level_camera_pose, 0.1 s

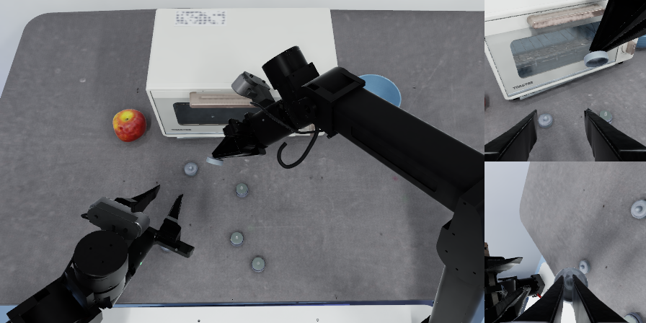R -41 601 308, -79 58 -17, 50 79 36, 8. L -131 607 232, 37 33 87, 91 5 -40, 40. Camera 779, -1 90 44, 100 1 0
R490650327421558483550579536008 L467652308537533587591505460040

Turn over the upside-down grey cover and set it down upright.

R479663328430571506556551565000 L460658305537551577586512450039
